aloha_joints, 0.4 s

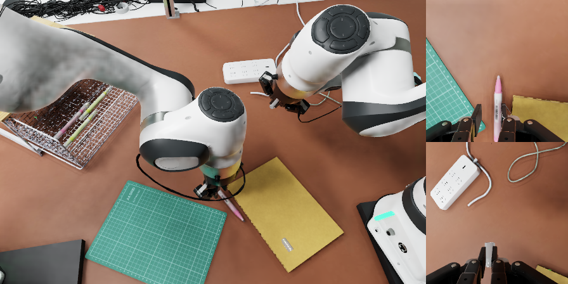R joints 37 -22 8 -165 -41 157 130, 302 -262 173, 42 -1 -91, -67 -68 -30, 12. L joints -56 35 -25 -108 21 137 -124, 134 -89 49, 1 1 -100, 54 -84 -1, 29. Camera -133 -55 716, 53 -5 -85, -13 -99 -3
[-0.971, 0.619, -0.443, -1.881, 0.365, 2.397, -2.172, 0.33, 0.653, -0.376, 0.138, -2.888, -0.722, 2.748, 2.261, 0.14]

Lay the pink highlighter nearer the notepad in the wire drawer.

[-0.980, 0.680, -0.429, -1.860, 0.399, 2.443, -2.164, 0.34, 0.653, -0.376, 0.138, -2.888, -0.722, 2.748, 2.261, 0.00]
